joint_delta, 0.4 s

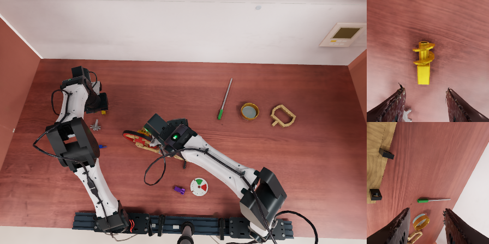R joints 52 110 91 -53 33 -53, 335 36 169, 58 -11 -80, 81 21 55, 37. L joints 19 133 110 -59 1 5, 458 402 54, 13 2 -99, 23 -97 1, 43. Camera 47 17 934, 38 2 -93, 4 -100 -1

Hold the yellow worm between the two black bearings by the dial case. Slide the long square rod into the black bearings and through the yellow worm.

R461452399612520660501 L500500500500500500501
